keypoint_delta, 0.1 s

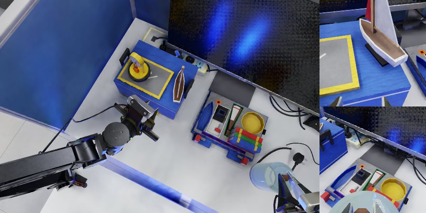R 298 528 -27, -14 37 92, 99 0 15, 15. L -29 645 184, 60 36 71, 76 1 -65, 33. Camera 828, 0 96 28, 100 0 0

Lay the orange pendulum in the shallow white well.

R500500500515500502485500498 L476502513510486496505486504
